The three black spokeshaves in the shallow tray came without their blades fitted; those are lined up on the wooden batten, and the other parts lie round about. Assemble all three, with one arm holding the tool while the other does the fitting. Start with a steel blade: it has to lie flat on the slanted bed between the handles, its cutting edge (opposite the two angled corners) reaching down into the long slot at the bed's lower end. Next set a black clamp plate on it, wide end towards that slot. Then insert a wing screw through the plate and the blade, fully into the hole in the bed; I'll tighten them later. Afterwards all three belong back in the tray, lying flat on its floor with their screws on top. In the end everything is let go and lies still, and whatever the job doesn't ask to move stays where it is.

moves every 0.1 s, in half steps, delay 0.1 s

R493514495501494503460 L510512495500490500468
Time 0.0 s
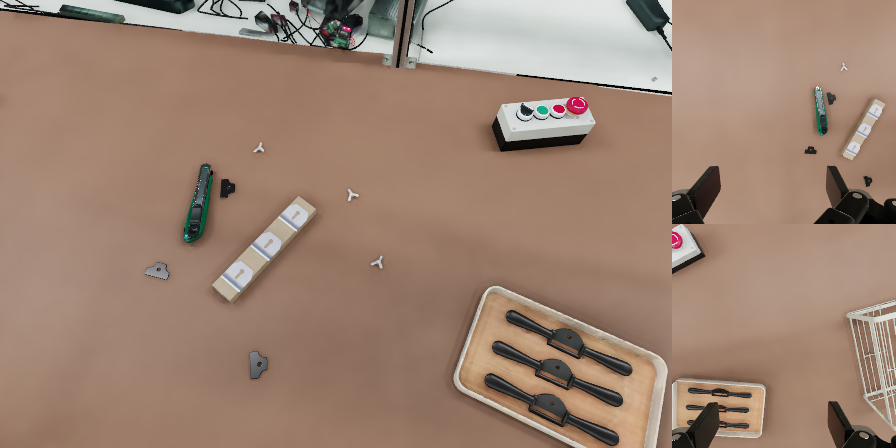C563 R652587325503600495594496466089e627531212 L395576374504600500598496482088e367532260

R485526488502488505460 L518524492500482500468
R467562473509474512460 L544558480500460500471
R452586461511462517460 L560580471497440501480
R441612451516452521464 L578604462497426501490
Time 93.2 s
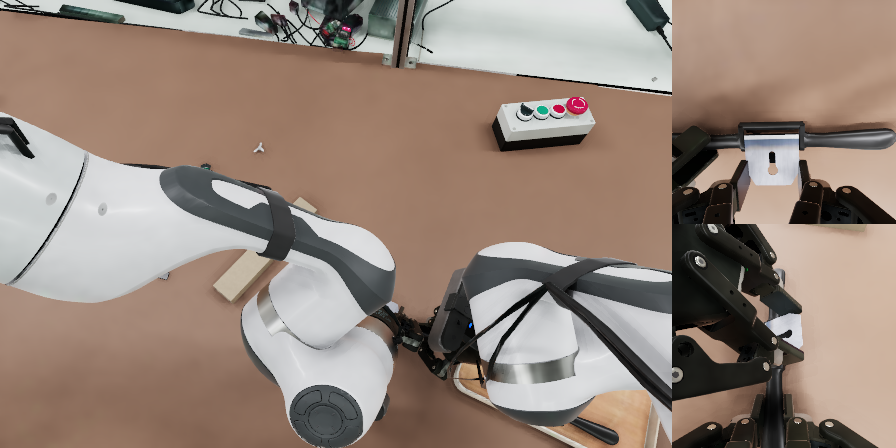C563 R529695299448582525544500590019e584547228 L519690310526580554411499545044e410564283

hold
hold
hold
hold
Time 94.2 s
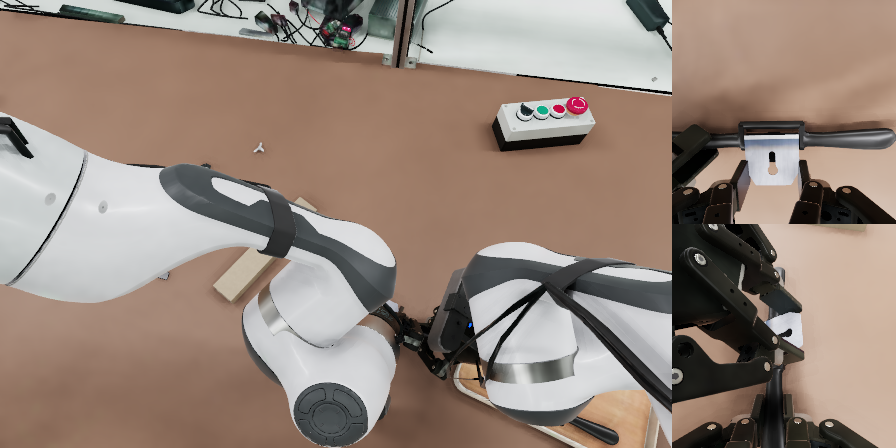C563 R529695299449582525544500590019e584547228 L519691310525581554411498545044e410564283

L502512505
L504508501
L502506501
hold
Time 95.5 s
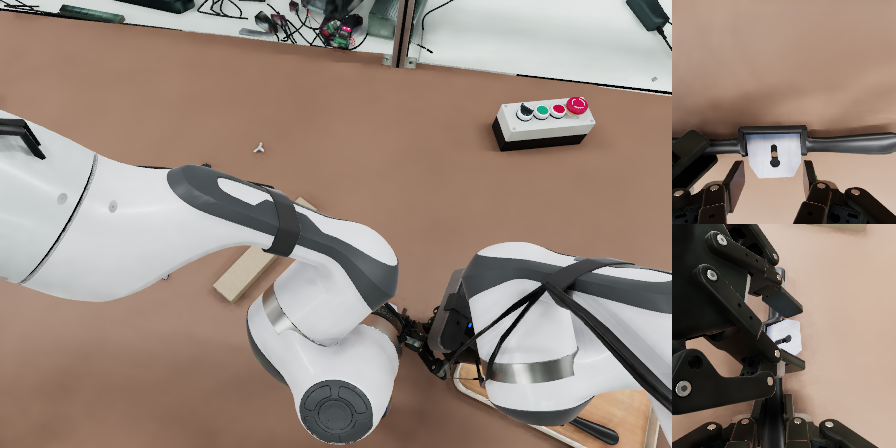C563 R529695299448582525544500590019e584547228 L519690310524581553411497545053e409563283

L455458494495498502500
L419474511486498503500
L396484522480496503500
L372490530476494506500
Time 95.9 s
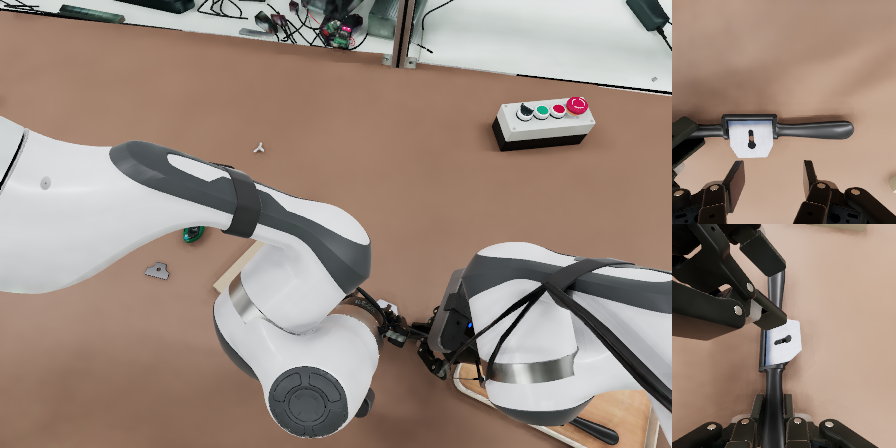C563 R529695299448582525544500590019e584547228 L505684312521585548409499542053e400554282

L371486528476494506500
L372488524478494507500
L372494526476494506500
L370502525476494506500
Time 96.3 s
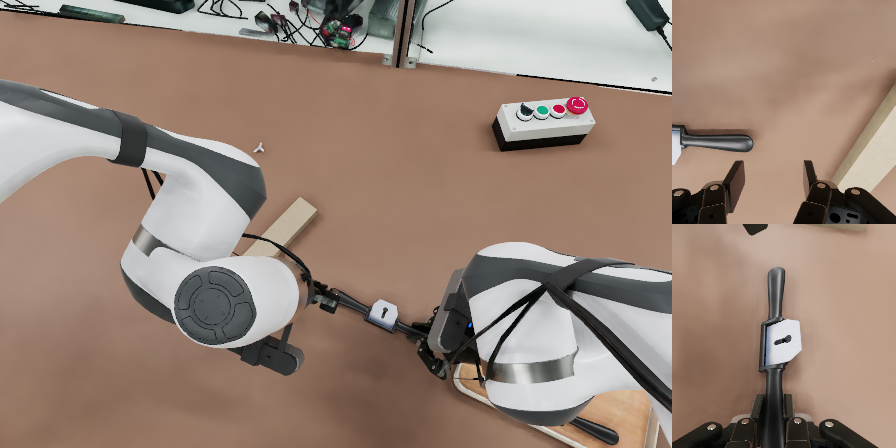C563 R529695299448582525544500590019e584547228 L479683319515593535407501538053e384545280

L372502524476496506500e439466474
L374504525478494507479e446470472
L376504525478494507479
L375512527478494507482
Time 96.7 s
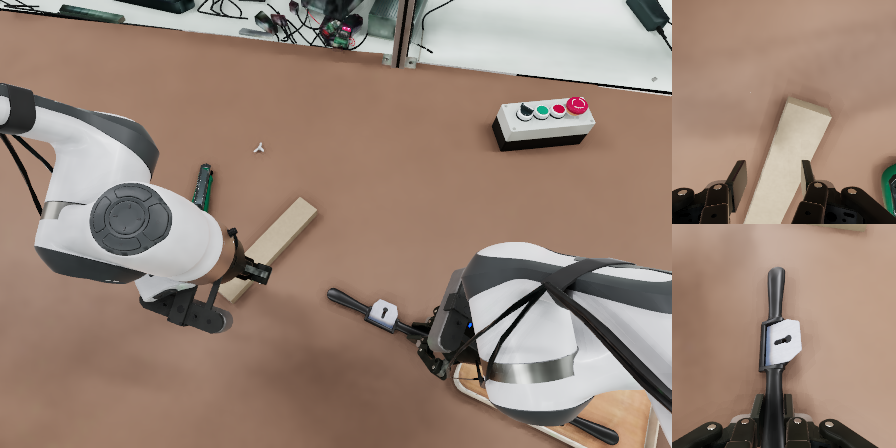C563 R529695299448582525544500590019e584547228 L453684325508598521406501533040e372540277

L373518528476494506491
L376520525478494507500
L385520524478494507500
L410518519485496507500
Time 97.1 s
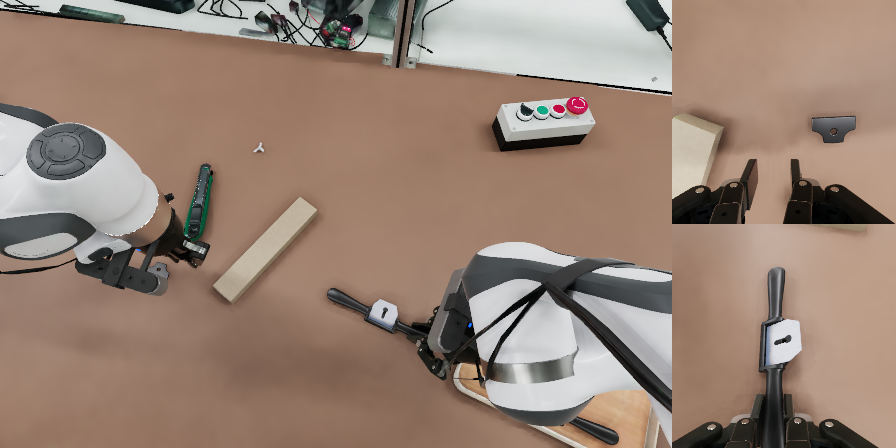C563 R529695299448582525544500590019e584547228 L426688331502600506404500528031e361539277

L435514515488496504500
L472504507495498502500
L490500503
hold
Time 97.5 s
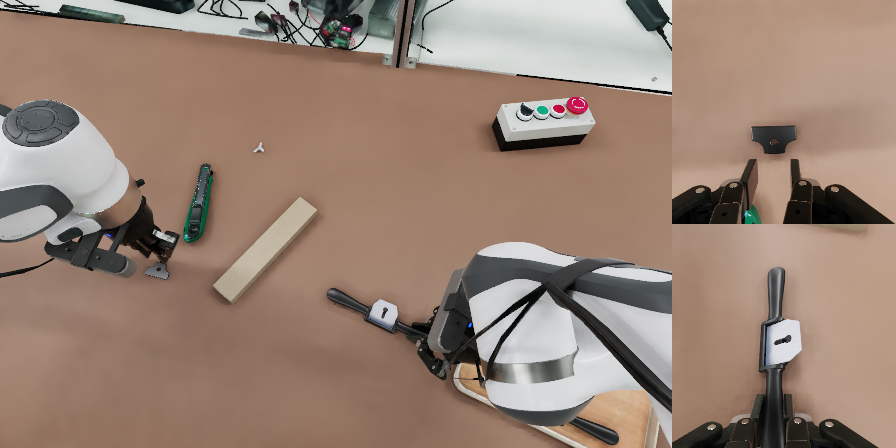C563 R529695299448582525544500590019e584547228 L418690333500600501404500527031e356540279

hold
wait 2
L498510499
L498520499498498499500
L502524501
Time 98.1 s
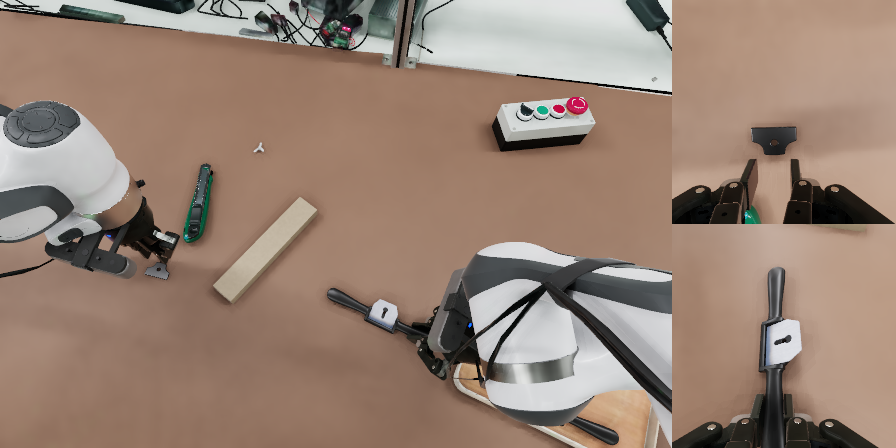C563 R529695299448582525544500590019e584547228 L417692332500600500403500526031e356541280

L503516503
L501510504502498501500
L502510501
L502510501
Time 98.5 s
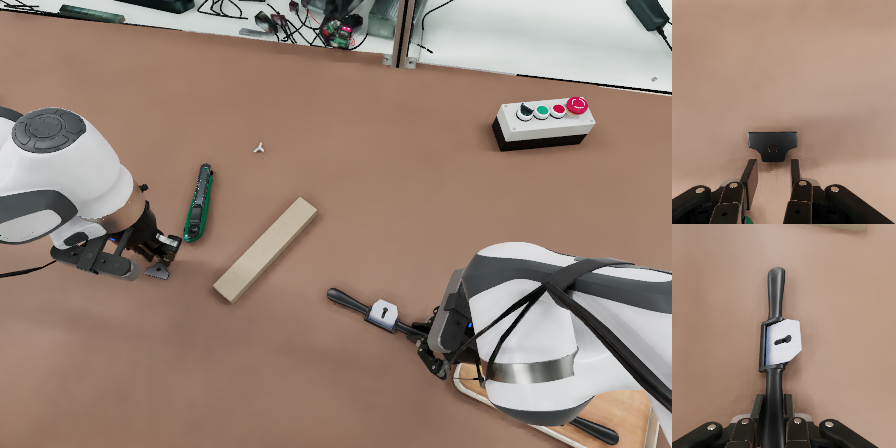C563 R529695299448582525544500590019e584547228 L417695332500600500403500525031e356543283

L503510503
L501508504
L503506503
L502504501
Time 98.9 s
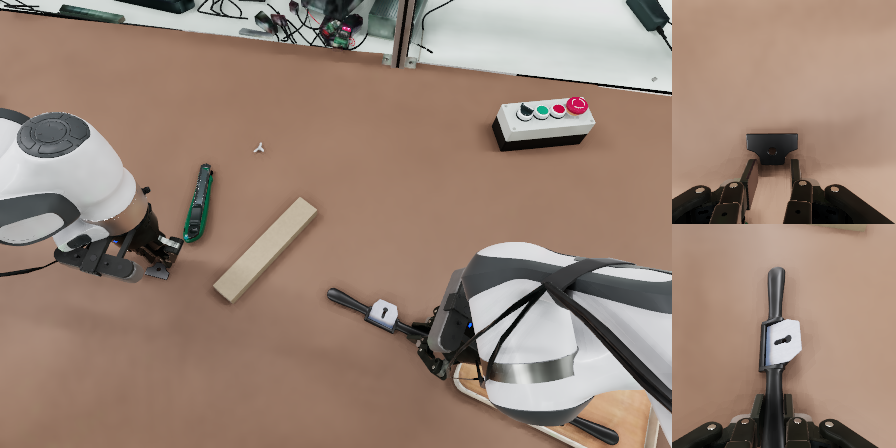C563 R529695299448582525544500590019e584547228 L417696333500600500403500525031e356544284

L501504503
L502504501
L502502501501500498468
L502500501501500498468
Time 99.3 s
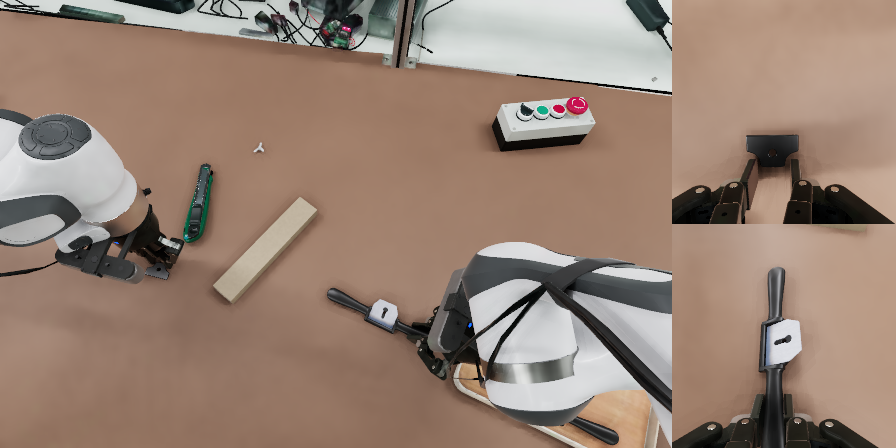C563 R529695299448582525544500590019e584547228 L417697333500600500403500525028e356544284

L502500501501500498472
L503498499500500500478
L503498499500500500478
L499496502500500500478
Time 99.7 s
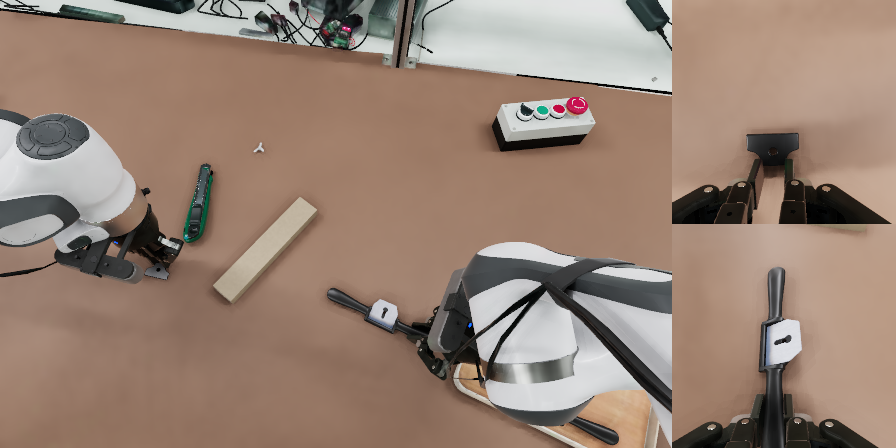C563 R529695299448582525544500590019e584547228 L417696332500600500403500525022e356544284

hold
hold
hold
hold
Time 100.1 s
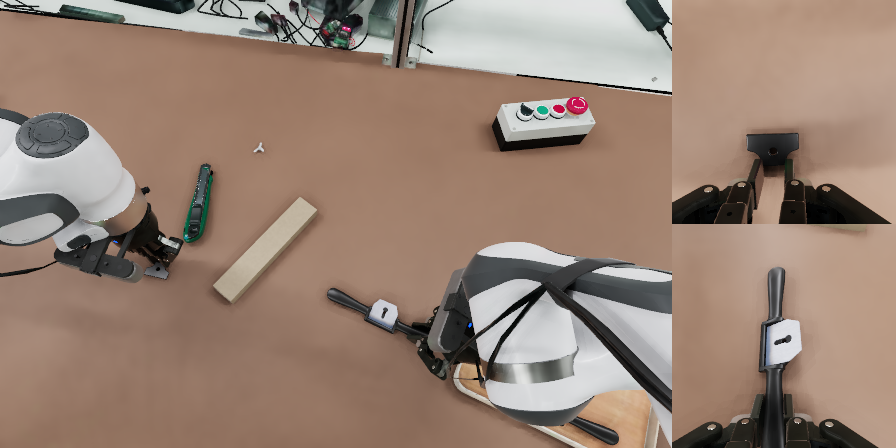C563 R529695299448582525544500590019e584547228 L417696333500600500403500525022e356543283

L500484500
L499468497
L512452496503500499490
L527448491504502499490
L566462481510504495490
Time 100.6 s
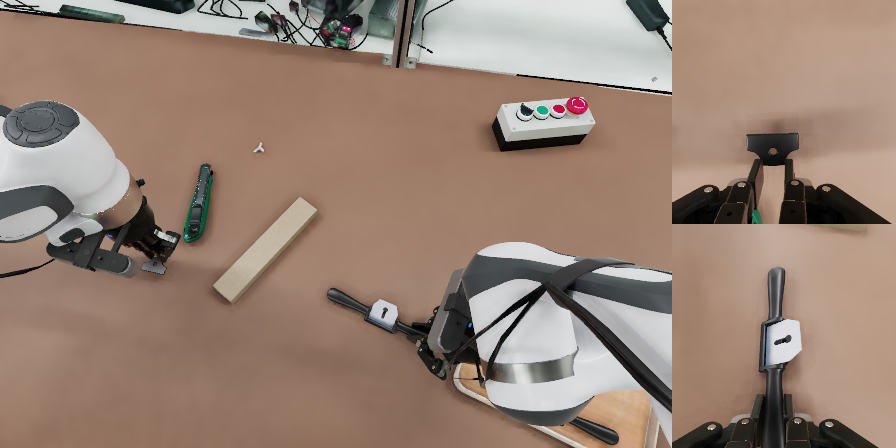C563 R529695299448582525544500590019e584547228 L420688332501600502403501525022e358540278

L592476476515506495490
L620484469518508492490
L623482472520508492490
L625484477522506493490
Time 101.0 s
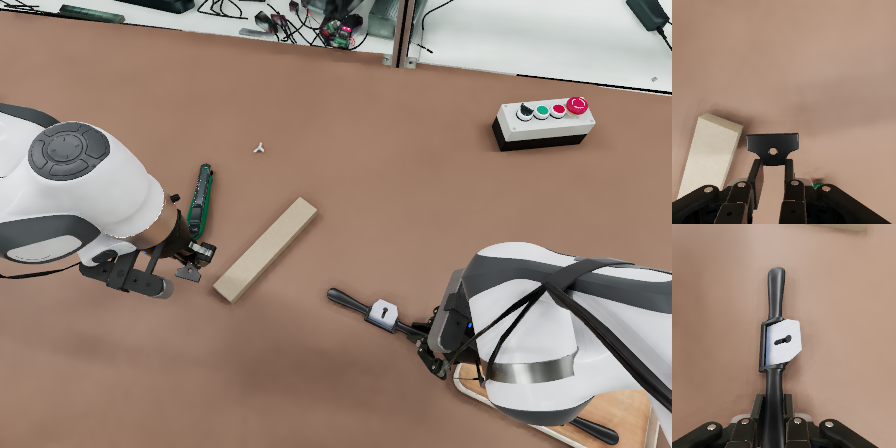C563 R529695299448582525544500590019e584547228 L443683326507599513405502531022e367538274

L624490475522506493490
L628498474522508493490
L626502475520508492490
L625508477521506495490
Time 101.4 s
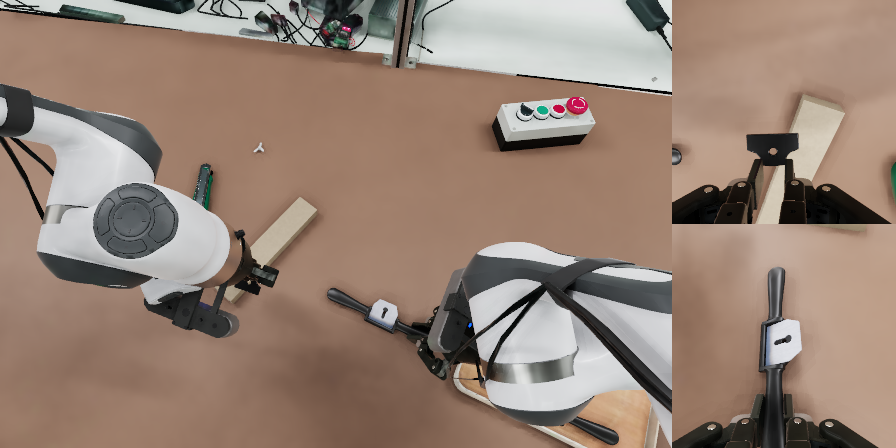C563 R529695299448582525544500590019e584547228 L469681320513595527407502537022e379541276

L627508478521506495490
L630512477522506493490
L628518476522508493490
L625524477521508495490
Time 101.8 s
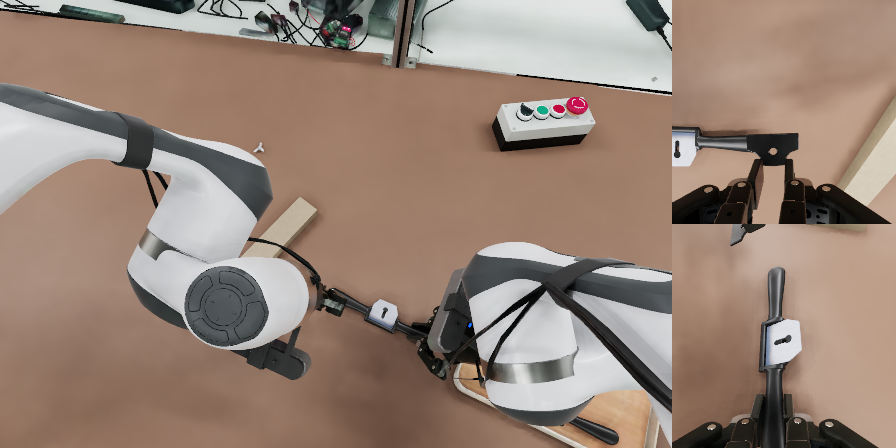C563 R529695299448582525544500590019e584547228 L495682314519590540410500543022e394549280

L628526476521506495490
L604520482518504496490
L579518488514504497490
L539508497507502498490
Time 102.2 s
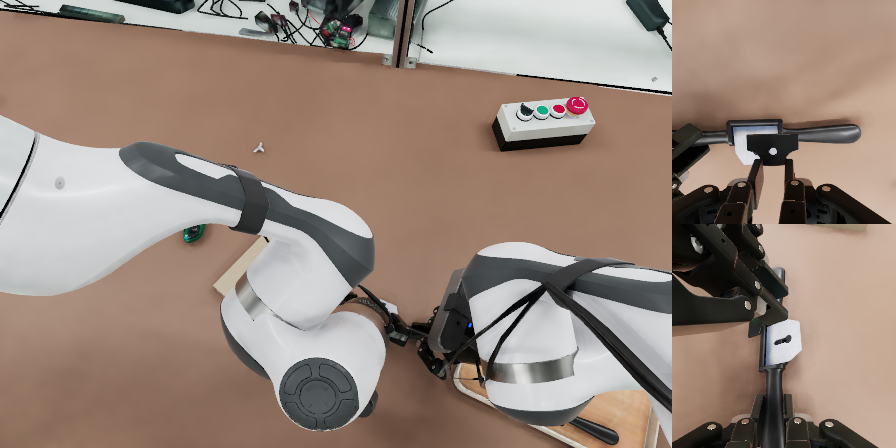C563 R529695299448582525544500590019e584547228 L516686308522584550411496546022e407558281

L516504504
L501504504
hold
hold
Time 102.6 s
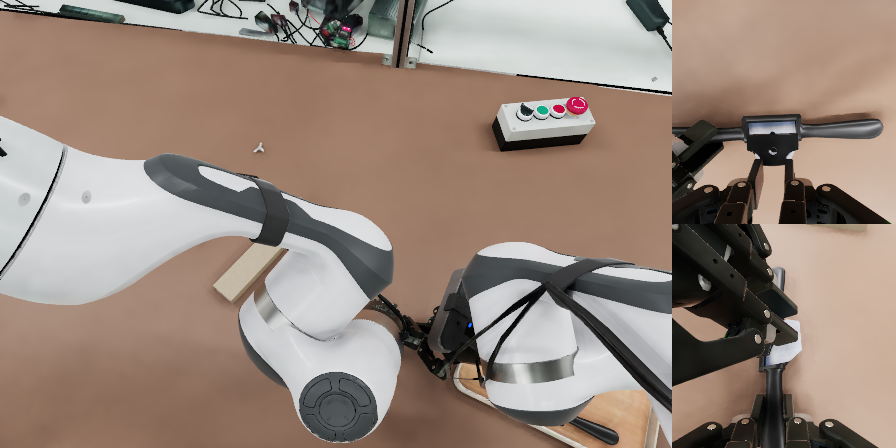C563 R529695299448582525544500590019e584547228 L518687309522583551411496546022e409561281

hold
hold
hold
hold
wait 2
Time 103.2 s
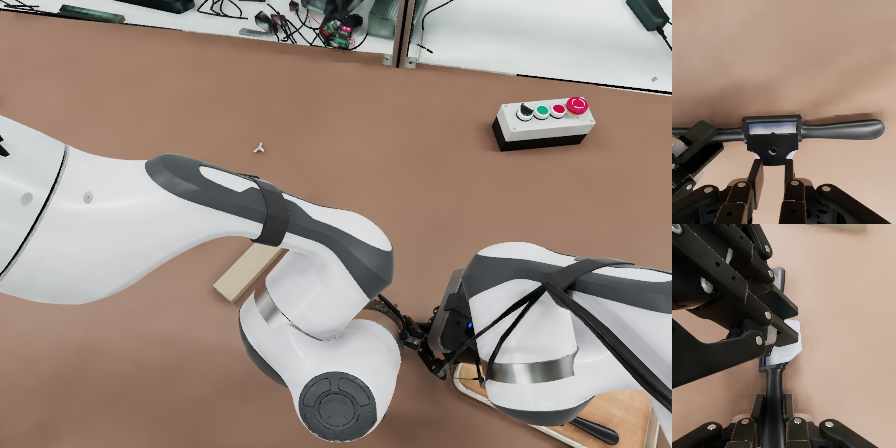C563 R529695299448582525544500590019e584547228 L518687309523583551411496546022e410561281

L502504501
L503510503498498499490
L503512503
L503512503
L503510503
L503510503
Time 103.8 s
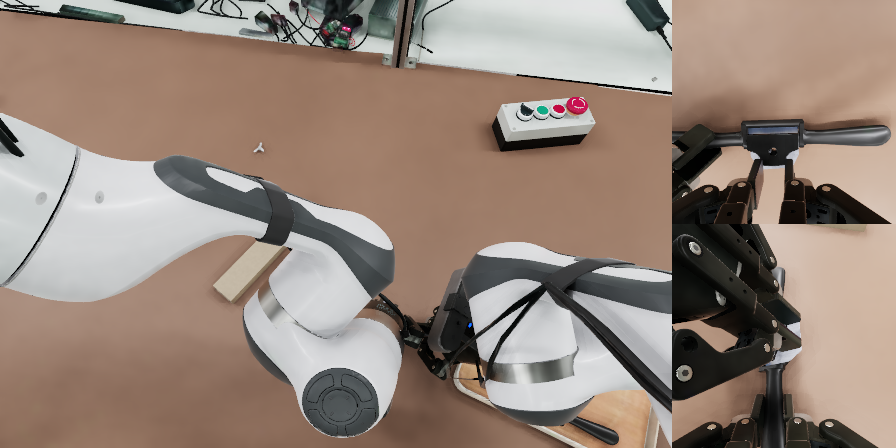C563 R529695299448582525544500590019e584547228 L519689310522583550411497545022e410563282

L501506503
hold
hold
hold
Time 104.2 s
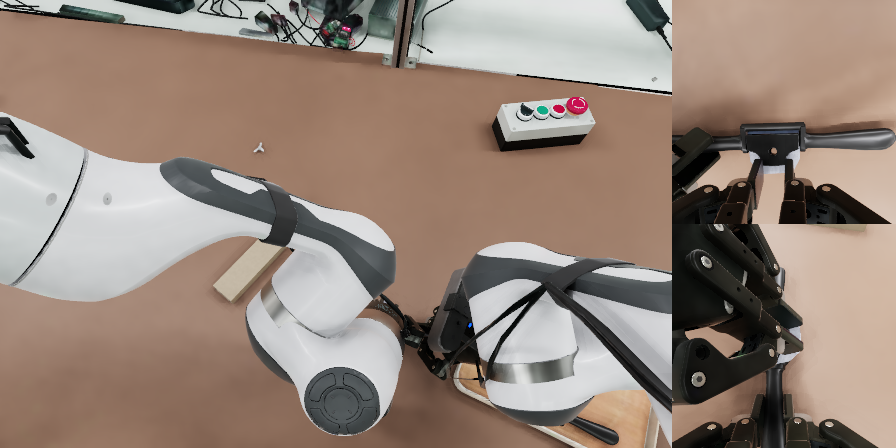C563 R529695299448582525544500590019e584547228 L519691310522583550411497545022e411564282

L501498498500500500514
L500498500500500500509
L500498500500500500509
L498500499
